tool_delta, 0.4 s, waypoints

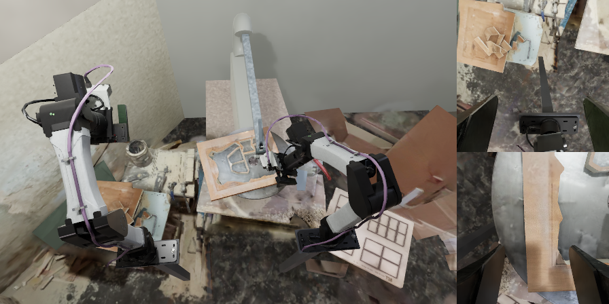R 169 943 415, -62 77 -14, -24 -1 97, 66. L -344 677 419, -2 87 48, 100 -1 6, 87. Camera 993, -1 87 49, 100 1 0

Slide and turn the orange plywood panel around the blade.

R506494504504504500501
